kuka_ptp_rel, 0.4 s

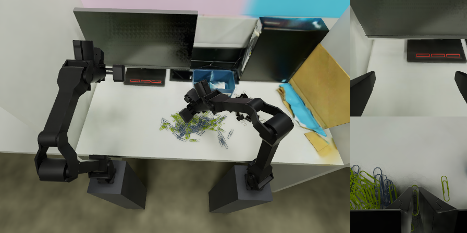R joints 35 105 58 -6 -8 -10, 347 -36 28, 40 45 -80, 74 -67 0, 4. L joints 0 70 73 -45 -1 1, 353 313 262, 74 2 -67, 1 -100 -2, 86. Camera -181 14 830, 51 2 -86, 4 -100 0

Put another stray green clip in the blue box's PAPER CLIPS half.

R: PTP_REL {A1 -0.84, A2 -2.28, A3 8.72, A4 -11.87, A5 2.63, A6 4.09}
R: GRIP(0.0)
